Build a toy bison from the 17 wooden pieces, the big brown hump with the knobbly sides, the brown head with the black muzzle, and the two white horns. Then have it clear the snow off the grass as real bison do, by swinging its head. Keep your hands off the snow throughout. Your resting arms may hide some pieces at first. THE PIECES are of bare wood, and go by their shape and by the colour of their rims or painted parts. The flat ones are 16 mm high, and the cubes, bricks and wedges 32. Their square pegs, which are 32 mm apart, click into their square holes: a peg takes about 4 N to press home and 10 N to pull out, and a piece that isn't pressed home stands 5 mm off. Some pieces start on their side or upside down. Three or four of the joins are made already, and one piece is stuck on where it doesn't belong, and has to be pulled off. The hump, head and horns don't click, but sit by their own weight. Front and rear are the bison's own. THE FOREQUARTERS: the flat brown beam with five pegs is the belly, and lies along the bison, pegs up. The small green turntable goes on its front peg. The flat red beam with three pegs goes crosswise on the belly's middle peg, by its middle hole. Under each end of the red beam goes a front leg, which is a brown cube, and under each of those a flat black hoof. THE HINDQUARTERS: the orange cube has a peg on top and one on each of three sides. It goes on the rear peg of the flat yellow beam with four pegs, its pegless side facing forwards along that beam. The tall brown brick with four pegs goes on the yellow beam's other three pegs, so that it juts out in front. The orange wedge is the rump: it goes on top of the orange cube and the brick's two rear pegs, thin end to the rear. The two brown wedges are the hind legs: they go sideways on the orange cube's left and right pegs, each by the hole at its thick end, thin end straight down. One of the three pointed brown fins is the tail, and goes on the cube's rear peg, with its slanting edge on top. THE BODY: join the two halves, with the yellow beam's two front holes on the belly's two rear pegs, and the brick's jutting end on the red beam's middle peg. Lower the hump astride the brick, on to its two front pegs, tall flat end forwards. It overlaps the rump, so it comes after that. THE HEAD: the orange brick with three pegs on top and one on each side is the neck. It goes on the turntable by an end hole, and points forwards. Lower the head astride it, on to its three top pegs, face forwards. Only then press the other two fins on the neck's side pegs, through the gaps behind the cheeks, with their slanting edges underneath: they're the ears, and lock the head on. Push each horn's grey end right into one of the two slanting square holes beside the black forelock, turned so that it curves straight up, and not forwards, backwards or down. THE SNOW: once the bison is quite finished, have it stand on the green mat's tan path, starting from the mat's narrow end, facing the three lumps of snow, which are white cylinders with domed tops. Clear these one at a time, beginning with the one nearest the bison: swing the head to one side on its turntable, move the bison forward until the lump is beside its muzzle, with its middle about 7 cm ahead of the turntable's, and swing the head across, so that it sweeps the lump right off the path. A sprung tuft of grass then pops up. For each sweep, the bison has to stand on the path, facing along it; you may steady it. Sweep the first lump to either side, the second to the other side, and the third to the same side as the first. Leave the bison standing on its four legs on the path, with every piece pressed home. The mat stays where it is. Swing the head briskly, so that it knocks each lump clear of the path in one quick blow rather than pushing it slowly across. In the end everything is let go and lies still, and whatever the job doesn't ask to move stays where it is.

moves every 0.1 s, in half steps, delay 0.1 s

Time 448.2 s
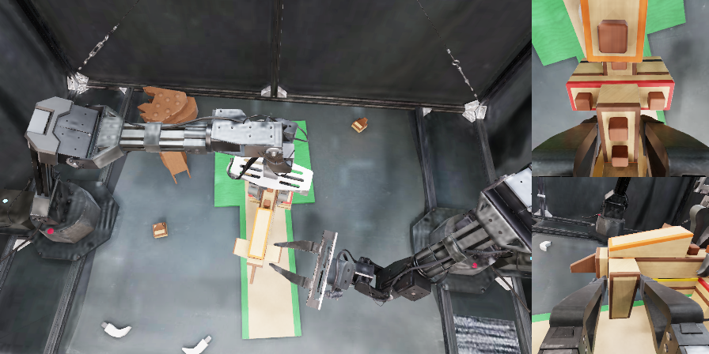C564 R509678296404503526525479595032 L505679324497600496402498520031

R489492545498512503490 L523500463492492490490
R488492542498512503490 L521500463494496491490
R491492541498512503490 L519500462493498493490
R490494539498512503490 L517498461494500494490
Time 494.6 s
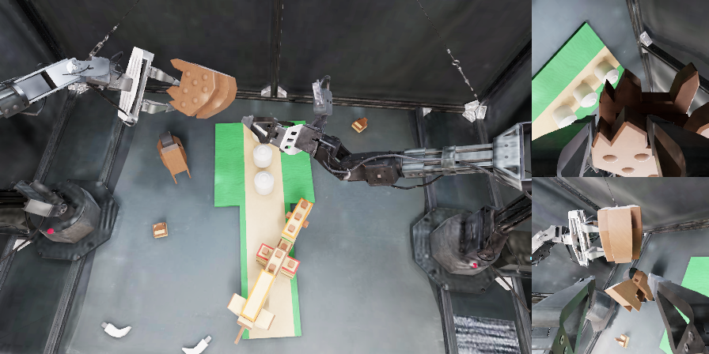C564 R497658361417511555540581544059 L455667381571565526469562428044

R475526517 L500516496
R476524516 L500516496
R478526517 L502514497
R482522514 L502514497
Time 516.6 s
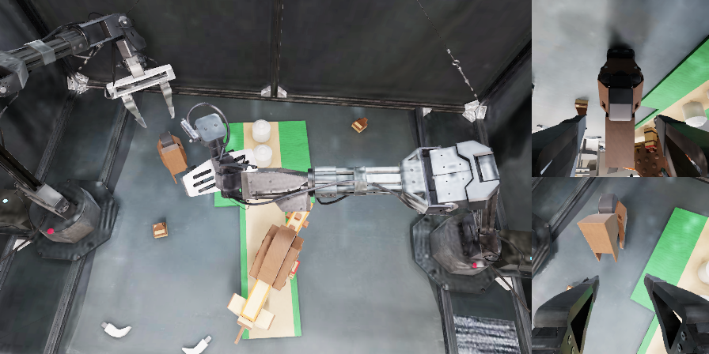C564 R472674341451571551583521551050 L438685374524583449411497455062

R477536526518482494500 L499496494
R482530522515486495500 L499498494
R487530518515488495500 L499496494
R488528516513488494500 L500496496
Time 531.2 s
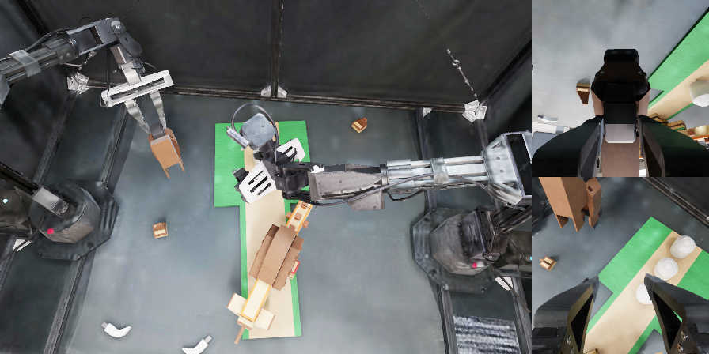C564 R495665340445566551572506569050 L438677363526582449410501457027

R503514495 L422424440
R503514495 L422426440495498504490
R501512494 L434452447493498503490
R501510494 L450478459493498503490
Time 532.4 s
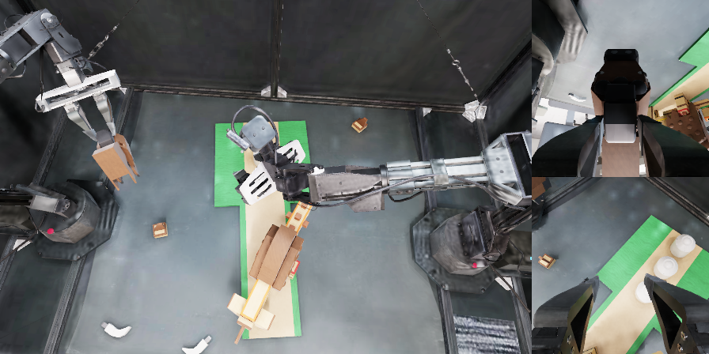C564 R495665339445566551571506570050 L419662348526582449410500455027

R499506497 L496526500
R499506497 L496522500
R500506500 L497516498
R500506500 L498512499
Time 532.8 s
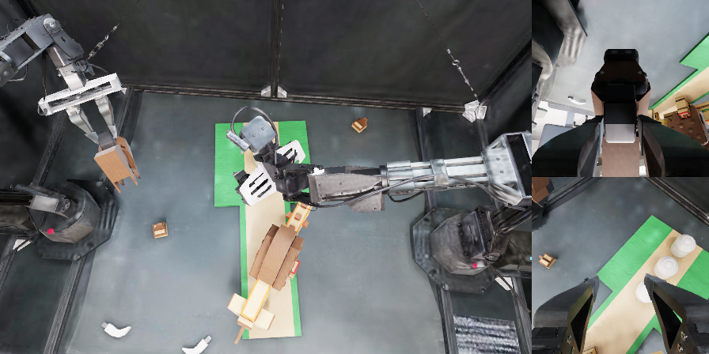C564 R495665339445566551571505570050 L419664348526582449410500455027

R500506500 L498512499
R500506500 L498510499
R500506500 L497510498
R500504500 L497510498
R500504500 L498510499
R500504500 L498510499
L497510498
R501504503 L498510499
R500504500 L498510499
L497510498
L497510498
R500500500507492488500 L526512504504500505490
R499496502515482479500 L554514508511500509490
R493490503520478475500 L575510509514502511490
R490486501521478473500 L580508512514504511490
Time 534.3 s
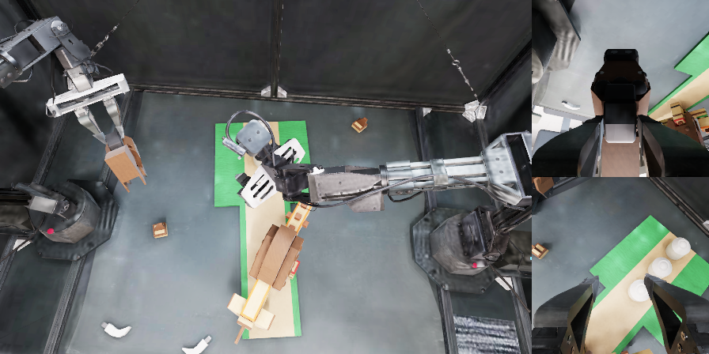C564 R496666339447568551565494576050 L424665349524585454411500454027

R490488501520478472500 L580506515515502510490
R490488501519476474500 L580506515514502508490
R490488501517476473506 L580506515514502508490
R489488503517476473506 L580506515513502510490
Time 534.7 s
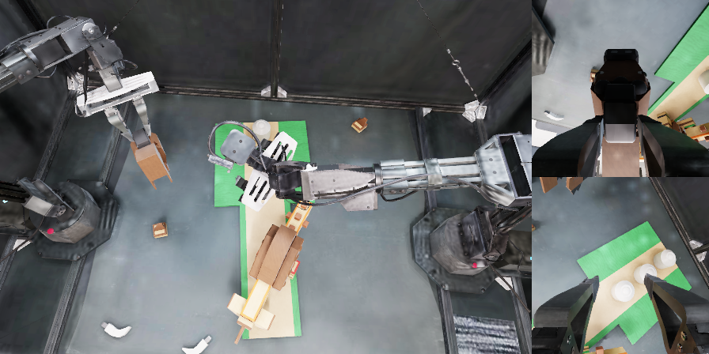C564 R495664339452571552548472583051 L438665352519591463411500454027

R489488503517476473500 L580508515514502511490
R489488503516476475500 L582508516515502510490
R490490501514476473500 L582510516515502510490
R490492501512474472500 L582510516514502511490
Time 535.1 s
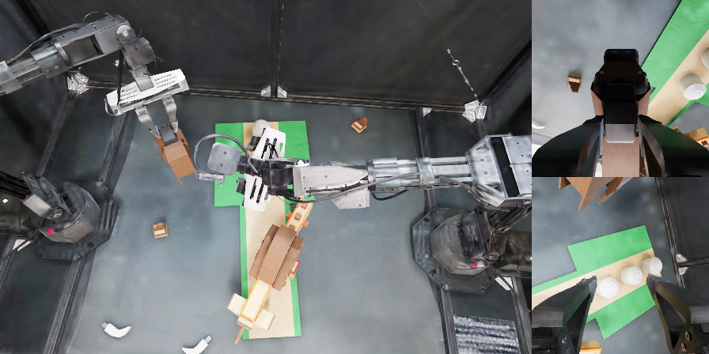C564 R493663339457574552526455586055 L452665354515595471411500454027

R491492504512474472500 L581512513516502512490
R491490504511474474500 L581514513519502512490
R491492506511474474505 L580520512520502513490
R491492506511474474505 L579524514523502512490
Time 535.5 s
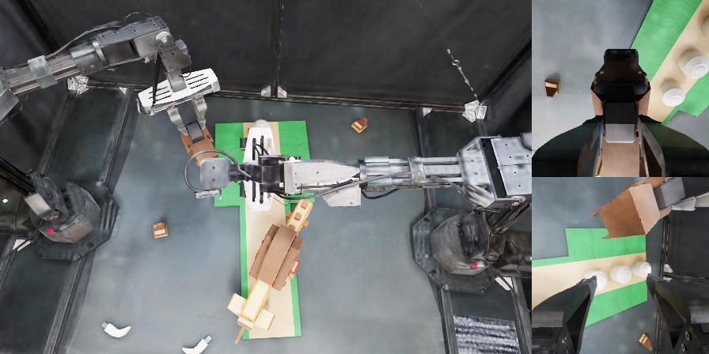C564 R492662338461577550499445584056 L465665357509598481412499453027

R491494506509474475505 L561542512524502515490
R491494506507478478500 L541550509523502512490
R493492507504486486500 L525544506517502511490
R494494510505484484500 L511526505510502506490
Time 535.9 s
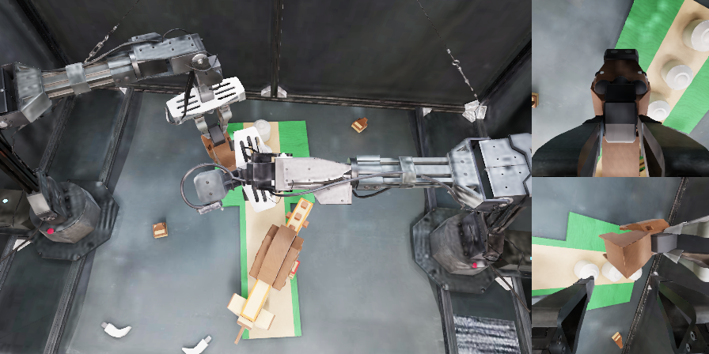C564 R491662338465580548475442578061 L475671359503600494412499453027

R494494510507476478500 L505516503504502505490
R494496510506472475500 L501510503
R494496510506472475500 L501508503
R494496510505472477500 L502508501
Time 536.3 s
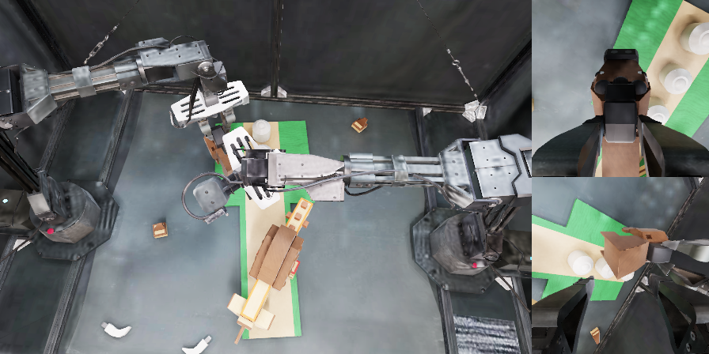C564 R490662338469583547452444568061 L476672359501600496412499453027

R492496509505472477500 L502508501
R492498509503470476500 L502508501
R492498509502470478500 L502508501
R493500507502470478500 L502508501
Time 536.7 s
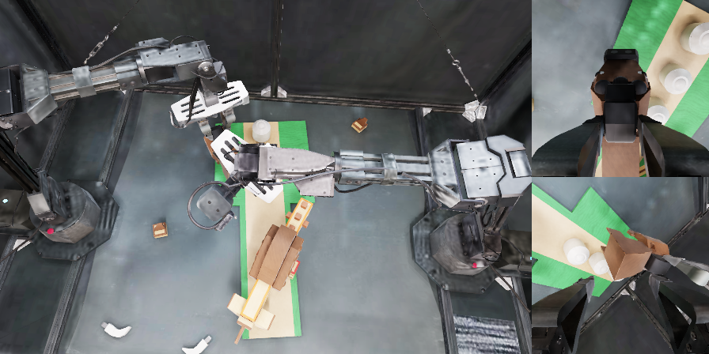C564 R489663337474586544430452553061 L476672359501600496412499453027

R495500508502470478500 L502508501
R495500508502468478500 L502508501
R496500507499468478500 L502508501
R495500508498468480500 L502508501
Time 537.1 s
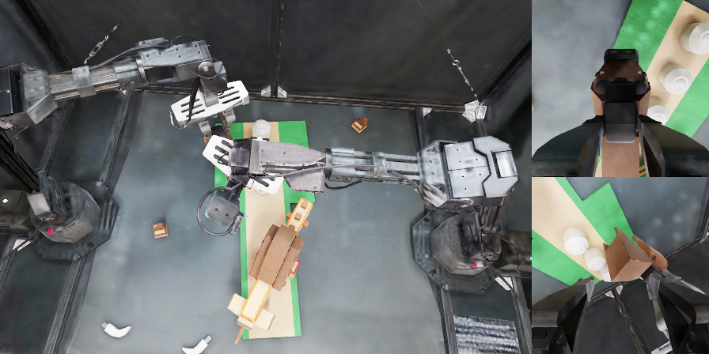C564 R488664337478589540413463534061 L476672359501600496412499453027

R495502508498468480500 L502508501
R495504508498466480500 L502508501
R496502507498466480500 L502508501
R497504508498466480500 L501508503
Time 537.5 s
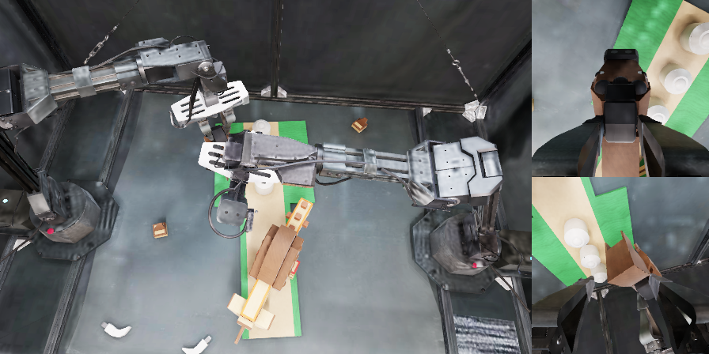C564 R487665337482592535404476512061 L476672359501600496412499453027

R497504508497466482500 L501508503
R496504507497464482500 L499508502
R497504508497464482500 L502508501
R497506508496464483500 L502508501
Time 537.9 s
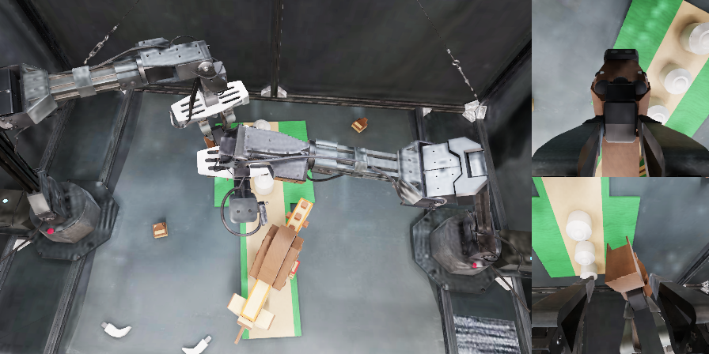C564 R486667337485594531401488490061 L476672359501600496412499453027

R497506508493464484500 L501508503
R497504508493464484500 L502508501
R497506508495464485500 L501508503
R499504506496478491500 L502508501
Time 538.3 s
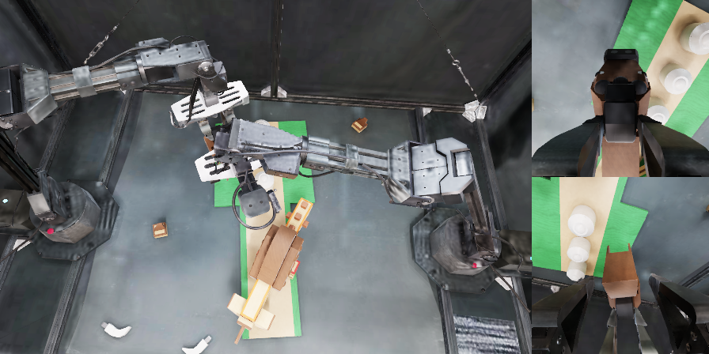C564 R486669336489596525407500463061 L476672359501600496412499453027

R499498506497492498500 L502508501
R501496506 L503504499
R500496507 L502504501
R502494508
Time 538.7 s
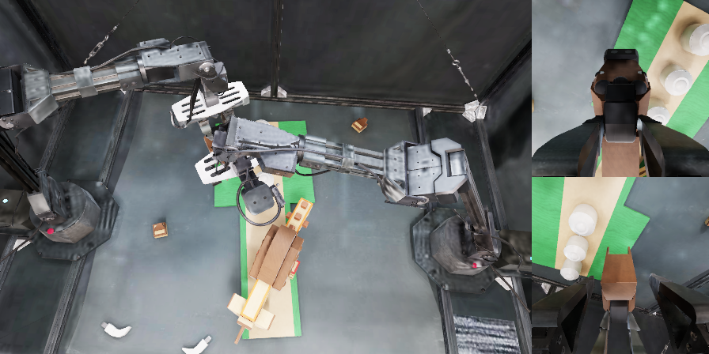C564 R486670336490597524410502456061 L476673360500600497411499454027

R501494506 L503504499
R501494506 L501504498
R500494507
R501494506
R500494507
R501494506
R501494506
R501494506
R501494506
R496504521
R490512534502502501500
R493510531
R493508531
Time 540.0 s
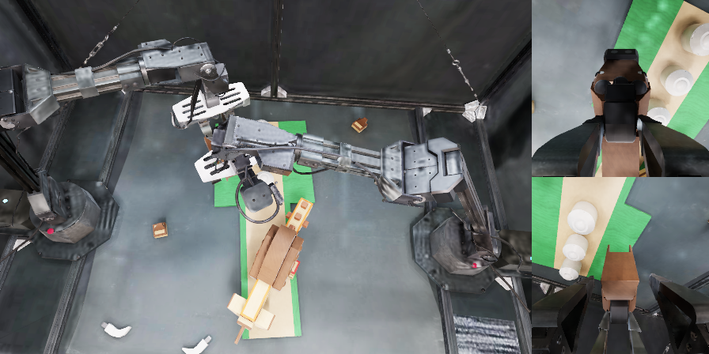C564 R485672338491597524410502456061 L476673359500600497411499454027

R489508529502500504500
R490508531
R494504525
R498504522
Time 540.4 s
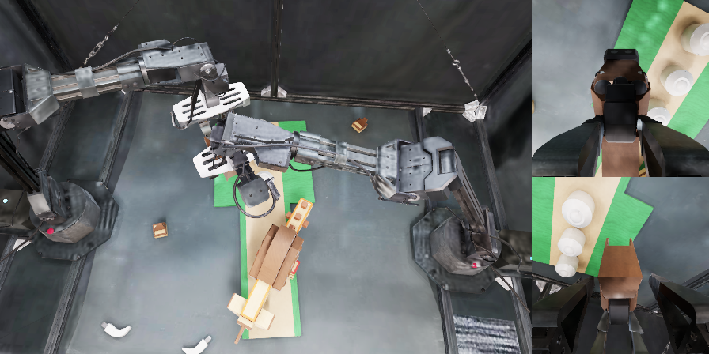C564 R483674342489596525410501456061 L476673359500600497411499454027

R497506520
R494504520
R493502522501502503500
R495502523
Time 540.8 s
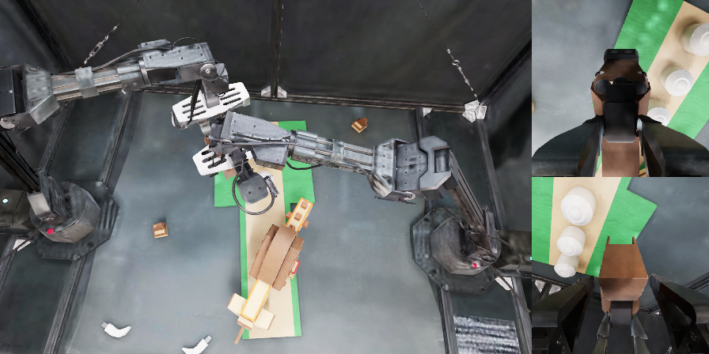C564 R483676344490596525410502456061 L476673359500600497411499454027

R496502521
R497498517
R499494513
R499494509
